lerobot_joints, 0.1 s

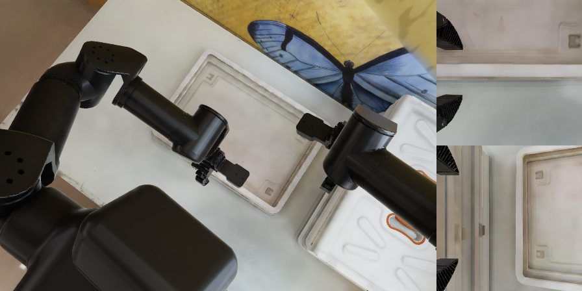R joints -101 -36 121 -110 -44 68 36, 416 -228 231, 0 -19 -98, 100 -2 0, 105. L joints -60 28 -106 -106 48 64 -4, 247 62 49, -5 -12 -99, -100 1 5, 62. Camera 147 -29 1157, 16 10 -98, 55 -83 0
{"right_j1.pos": -100.6, "right_j2.pos": -35.9, "right_j3.pos": 121.3, "right_j4.pos": -109.8, "right_j5.pos": -43.7, "right_j6.pos": 67.8, "right_j7.pos": 36.0, "right_grip.pos": 100, "left_j1.pos": -60.1, "left_j2.pos": 28.0, "left_j3.pos": -106.4, "left_j4.pos": -105.5, "left_j5.pos": 47.7, "left_j6.pos": 63.9, "left_j7.pos": -3.7, "left_grip.pos": 59}

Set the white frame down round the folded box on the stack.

{"right_j1.pos": -100.3, "right_j2.pos": -39.8, "right_j3.pos": 117.8, "right_j4.pos": -117.1, "right_j5.pos": -47.1, "right_j6.pos": 70.5, "right_j7.pos": 32.1, "right_grip.pos": 100, "left_j1.pos": -61.9, "left_j2.pos": 30.6, "left_j3.pos": -103.9, "left_j4.pos": -110.7, "left_j5.pos": 50.5, "left_j6.pos": 67.1, "left_j7.pos": -2.5, "left_grip.pos": 59}
